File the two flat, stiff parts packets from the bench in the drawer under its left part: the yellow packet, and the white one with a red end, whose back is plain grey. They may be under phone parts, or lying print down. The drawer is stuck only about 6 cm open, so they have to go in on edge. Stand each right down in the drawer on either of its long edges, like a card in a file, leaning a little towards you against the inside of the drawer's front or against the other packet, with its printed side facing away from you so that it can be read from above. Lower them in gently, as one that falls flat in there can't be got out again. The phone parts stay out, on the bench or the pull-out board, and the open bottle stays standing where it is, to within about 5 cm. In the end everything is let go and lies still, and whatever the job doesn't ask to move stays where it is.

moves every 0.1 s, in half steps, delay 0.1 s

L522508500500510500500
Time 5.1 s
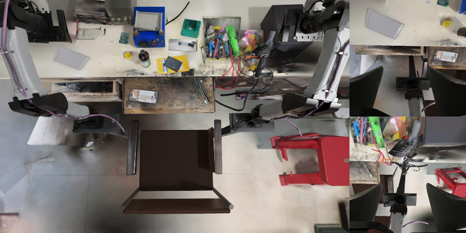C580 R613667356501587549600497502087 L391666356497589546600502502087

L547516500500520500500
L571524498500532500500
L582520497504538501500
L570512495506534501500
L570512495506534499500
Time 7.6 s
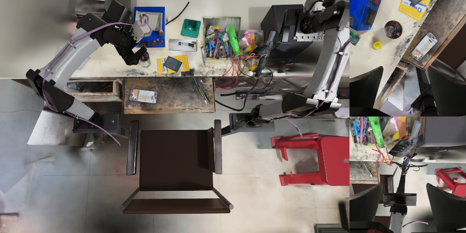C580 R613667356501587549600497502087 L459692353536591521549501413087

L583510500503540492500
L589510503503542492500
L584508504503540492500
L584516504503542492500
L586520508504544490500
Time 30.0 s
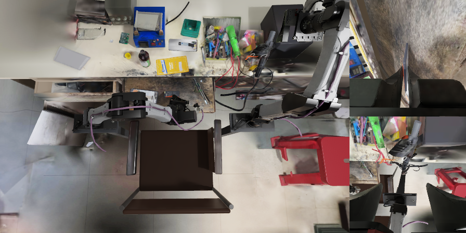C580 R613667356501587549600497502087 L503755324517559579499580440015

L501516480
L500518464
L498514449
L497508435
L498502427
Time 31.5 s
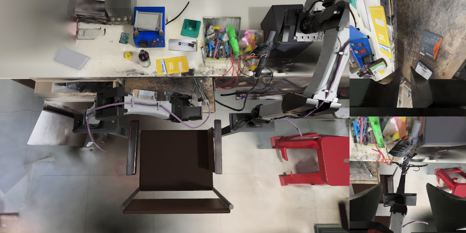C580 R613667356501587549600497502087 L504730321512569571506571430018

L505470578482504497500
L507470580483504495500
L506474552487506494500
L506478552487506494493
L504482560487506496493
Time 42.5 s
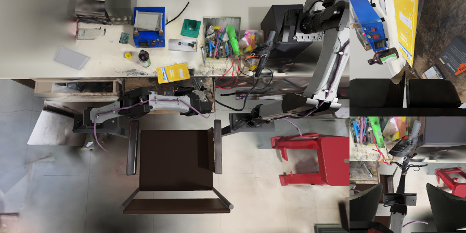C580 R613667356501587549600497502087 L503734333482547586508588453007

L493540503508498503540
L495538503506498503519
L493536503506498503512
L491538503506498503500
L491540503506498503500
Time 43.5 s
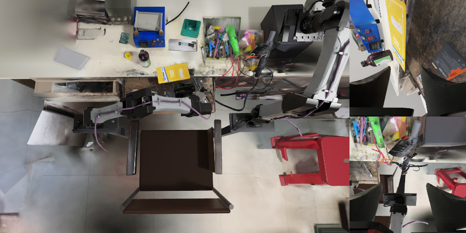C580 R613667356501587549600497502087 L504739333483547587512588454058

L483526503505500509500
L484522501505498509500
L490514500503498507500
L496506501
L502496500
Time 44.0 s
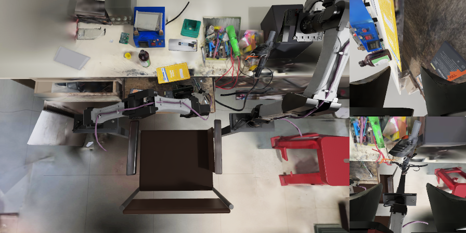C580 R613667356501587549600497502087 L502743334480544587507590456058

L502492500
L502494500
L504494501
L504494501
L504494501
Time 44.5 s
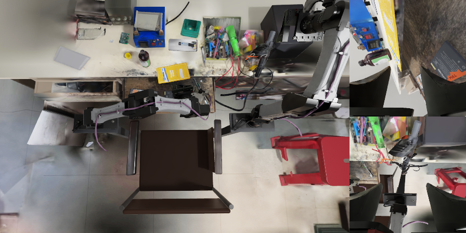C580 R613667356501587549600497502087 L502743334480544588508590457058

L504496501
L504496501
L502496500
hold
hold
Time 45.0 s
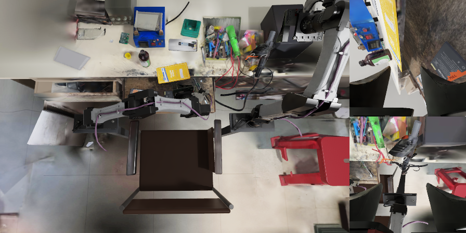C580 R613667356501587549600497502087 L502743334480544588508590457058

hold
L502500514
L504502527
L504502537
L503502545
L496500538
L496498536499500506500
L499500532
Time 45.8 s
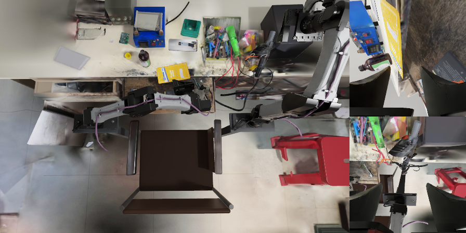C580 R613667356501587549600497502087 L504743338481545587509589456058

L499500532
L495500528
L496500526
L496500526
L497500528
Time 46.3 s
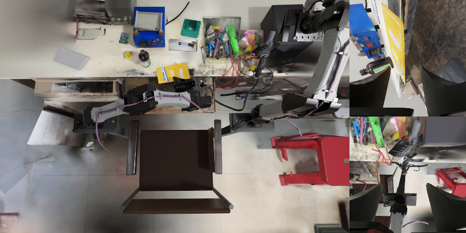C580 R613667356501587549600497502087 L504743342482545587509589456058

L495502530
L496502526
L495502519
L496502513
L496502512
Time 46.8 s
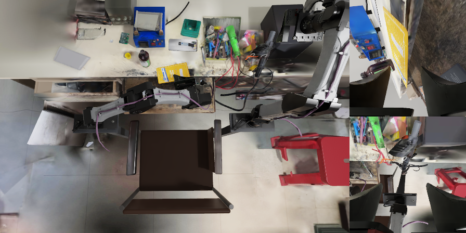C580 R613667356501587549600497502087 L505743345481545587508589456058

L496502512
L496502512
L494502509
L495502507
L497502504
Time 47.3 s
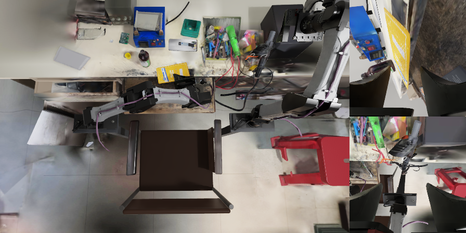C580 R613667356501587549600497502087 L504743346481545587508589456058

hold
L498504500
L498504500
L498504500
L498504500
L498504500
L498504500
hold
L498504500
L498502500500500500460
L498502500500500500460
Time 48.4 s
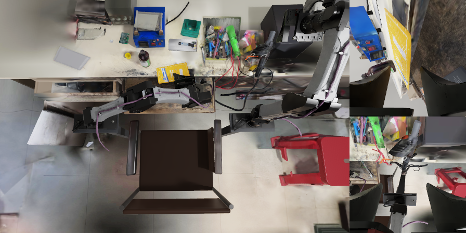C580 R613667356501587549600497502087 L504743346481545587508589456049

L496502499500500502460
L498502500500500502481
L498504498498500500490
L499512494492500499492
L499514492492500499492
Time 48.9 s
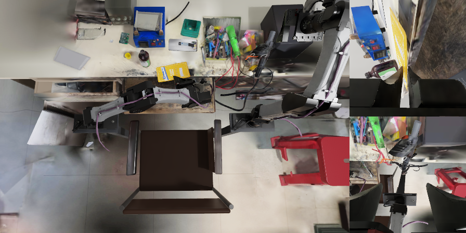C580 R613667356501587549600497502087 L504742347481541589507591460009

L499514494492500499492
L505496495493500495492
L509478495494500489492
L517444497497500481492
L523410498499500471492
L501402482492502476493
L475410465485504483494
L474438463484504489500
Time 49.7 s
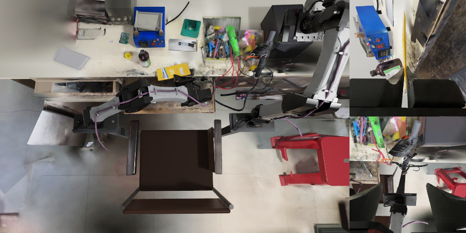C580 R613667356501587549600497502087 L504734346484546587512589456004

L464442461487504496500
L459434457488504498500
L451422451486506498498
L474428463493506493498
L466432470491506490498
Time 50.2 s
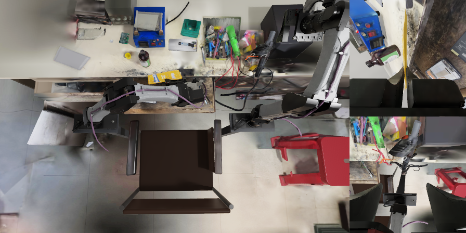C580 R613667356501587549600497502087 L492729338483560578509580441003

L450440471491506494498
L434438469486506498498
L459440479493506495498
L455450488493508495498
L440460494490508496498
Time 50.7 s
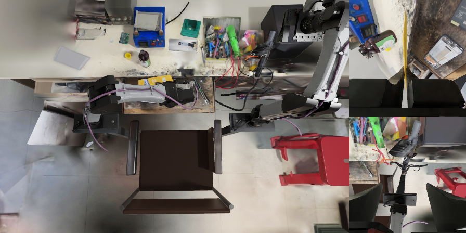C580 R613667356501587549600497502087 L481724332484570569509571430003

L426464496488510496498
L451460504495508493498
L448464508495508493498
L440472508493508495498
L421474509490508496498
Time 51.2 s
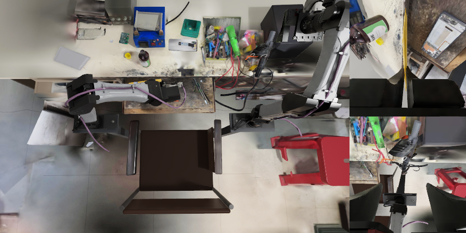C580 R613667356501587549600497502087 L467723329486578561507562422003

L447470511495508493498
L449474512495508493498
L439478510493508495498
L421480509490508496498
L447476511497510495498
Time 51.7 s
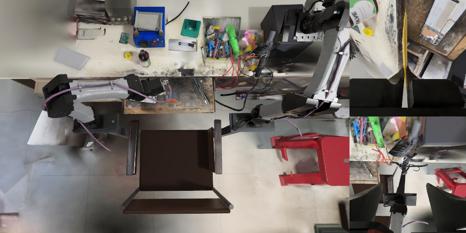C580 R613667356501587549600497502087 L451723328488586551508552415003

L449478512495510495498
L439482512492510497498
L423484511490510496498
L446482509494512497498
L444486509494514499498
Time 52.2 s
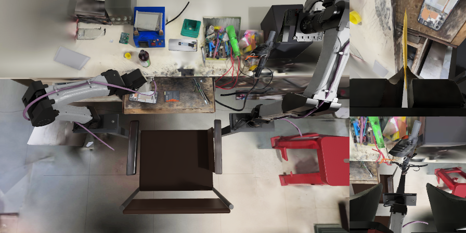C580 R613667356501587549600497502087 L437723329492591541510542410003

L433490511492512501498
L417492512489512502498
L441488512494514501498
L443492513494516501498
L435496515490516500498
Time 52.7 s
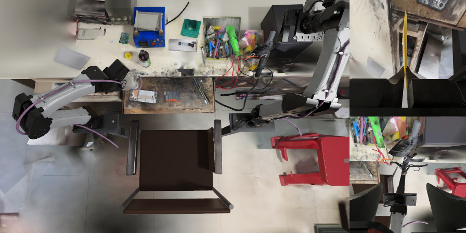C580 R613667356501587549600497502087 L424723330495595532510532406003

L418498517488516502498
L443494515493518503498
L445496515493522503498
L434498517492520501498
L418500519489518502498
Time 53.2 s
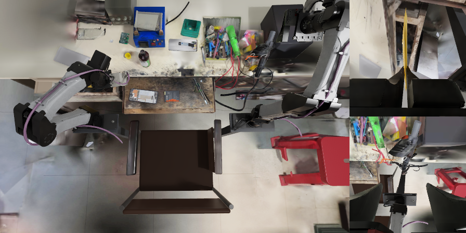C580 R613667356501587549600497502087 L410725332497598522510522403003

L443498515491522503498
L445506515491524505498
L436510520489522502498
L423514524489518504498
L441528525493520503498
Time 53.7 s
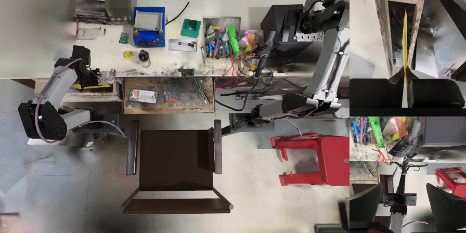C580 R613667356501587549600497502087 L395729332500600510509510401003

L463534528501520504498
L476538520501516504498
L481538505499512506498
L485520504499510506498
L487514504501508506498
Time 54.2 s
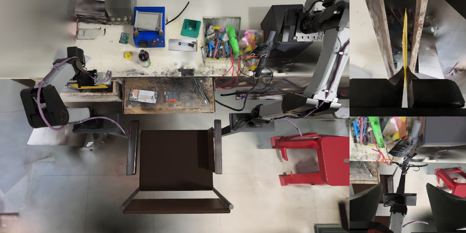C580 R613667356501587549600497502087 L390738335502600507503507400003

L488512508503506507498
L489514504501504506498
L489512504501504506498
L489512504501504506498
L491510505501504506498
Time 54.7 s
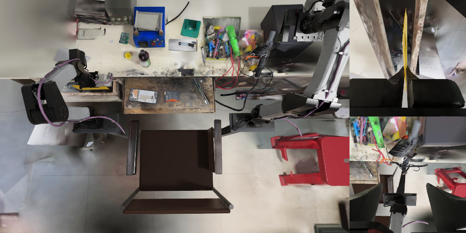C580 R613667356501587549600497502087 L389743335502600507502507400003

L491510505501504506498
L491506507503502507498
L491502507503502507498
L491496505503502507498
L491494507501502506498
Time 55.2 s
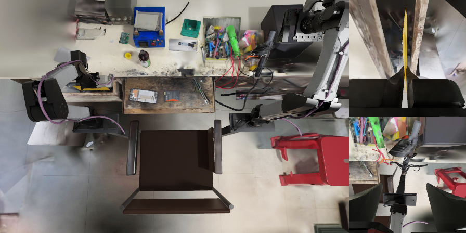C580 R613667356501587549600497502087 L390746335502600507502507400003

L491494507503502507498
L490492509503502507498
L490492509503502507498
L491492507503502507498
L491492507503502507498
L493494507
L497494508
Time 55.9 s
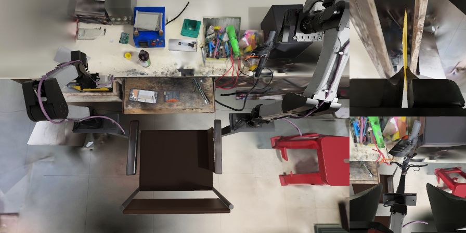C580 R613667356501587549600497502087 L389746335500600507501507400003

L499494506
L499494506
L499496506
L501498504
L501498504
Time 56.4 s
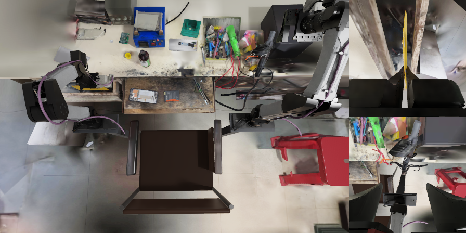C580 R613667356501587549600497502087 L388745335499600508501508400003

hold
hold
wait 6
L500522500
L500542502
L502564490
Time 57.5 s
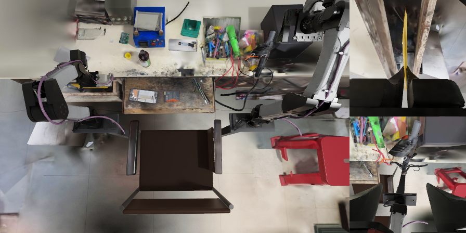C580 R613667356501587549600497502087 L388745339498599513501513401003

L503578468486500498498
L504580462486500498498
L504578462488500498498
L506570463486502498498
L507564459486502498498
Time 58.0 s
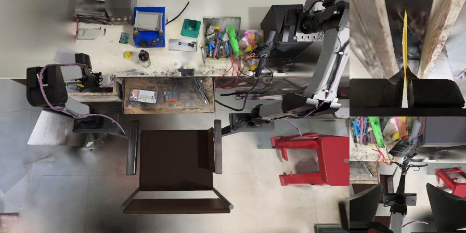C580 R613667356501587549600497502087 L387757342498599515501515401003

L507558461486502498498
L505554460486502498498
L505542460486502498498
L507538461488502498498
L506536463488500498498
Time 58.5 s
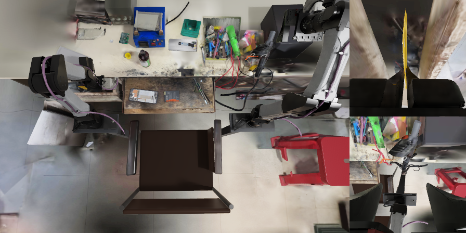C580 R613667356501587549600497502087 L387765342498599515500515401003

L505540458486500498498
L504542452482500499498
L504546454482500499498
L503550456482500499498
L505556458482500499498
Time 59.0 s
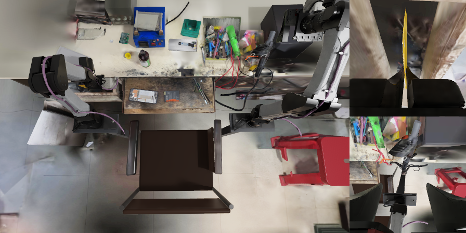C580 R613667356501587549600497502087 L388765343499598518500518402003

L505560460482500499498
L505560460482500499498
L505560460482500499498
L503560460482500499498
L503560460482500499498
L505560460482500499498
L505560460482500499498
L503560460482500499498
L503560460482500499498
L505560460482500499498
L505560460482500499498
L505560460482500499498
L503560460482500499498
L503560460482500499498
L500500500500500500498
hold
L501496492
L499496492
L500490488
L501486482496500499498
L500488474
L501492468
L503498460
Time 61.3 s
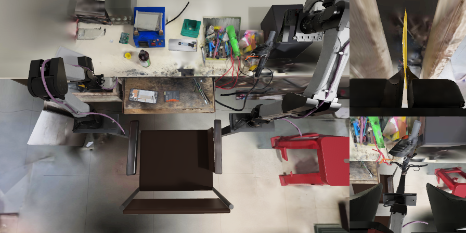C580 R613667356501587549600497502087 L388762343499598519500519402003

L502504454492500499498
L502510454492500499498
L502512454492500499498
L504514454492500499498
L503512458494500499498
